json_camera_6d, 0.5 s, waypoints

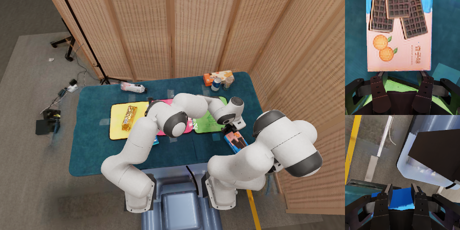R 500 298 1182, -30 41 86, -85 29 -44, 33. L 389 115 1277, 11 58 81, -88 43 -19, 52. Camera 1228, -2 -46 -89
{"right": {"position": [0.500, 0.298, 1.182], "rotation": [0.429, 0.864, -0.264, -0.851, 0.289, -0.438], "gripper": 0.033}, "left": {"position": [0.389, 0.115, 1.277], "rotation": [0.458, 0.691, -0.559, -0.882, 0.429, -0.193], "gripper": 0.052}}

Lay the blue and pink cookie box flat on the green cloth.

{"right": {"position": [0.493, 0.270, 1.154], "rotation": [0.431, 0.862, -0.266, -0.850, 0.289, -0.441], "gripper": 0.033}, "left": {"position": [0.395, 0.109, 1.237], "rotation": [0.461, 0.690, -0.558, -0.881, 0.433, -0.193], "gripper": 0.052}}
